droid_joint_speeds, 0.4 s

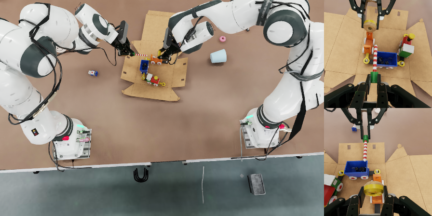R joints 17 33 39 -117 97 177 -130, 409 3 100, 13 66 -74, 98 -19 0, 40. L joints -63 15 30 -133 -64 137 115, 414 168 120, -13 -52 -84, -99 14 6, 16. Camera -255 16 1139, 31 0 -95, -6 -100 -1

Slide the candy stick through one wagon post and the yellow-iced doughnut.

[-0.04, 0.02, 0.04, 0.00, -0.02, 0.02, 0.00, 0.54, 0.10, 0.21, -0.07, 0.11, -0.22, -0.01, 0.28, 1.00]
